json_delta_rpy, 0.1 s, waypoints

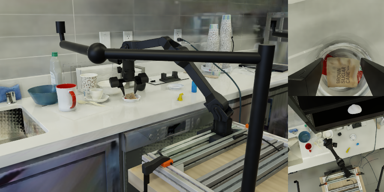R 477 120 36, 23 -18 -95, -37 -93 9, 51. Camera -594 855 397, 76 -59 -28, -61 -79 0

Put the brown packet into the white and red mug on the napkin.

{"arm": {"position": {"x": 1.0, "y": -1.0, "z": -6.0}, "rotation": {"roll": 0.0, "pitch": 0.1, "yaw": 0.3}, "grip": 0.60}}
